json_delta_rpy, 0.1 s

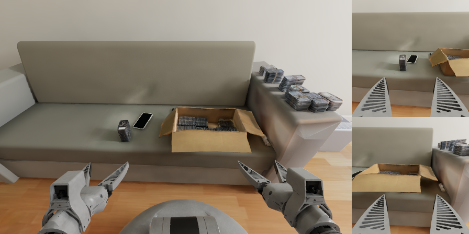R 337 -269 179, 92 -2 -38, -2 -100 2, 119. L 333 261 188, 93 1 -38, 2 -100 0, 119. Base. Camera 43 24 629, 79 0 -61, -1 -100 -1

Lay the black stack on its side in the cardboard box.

{"base": {"forward": 3.9, "left": -3.1, "turn_left": 0.1}}
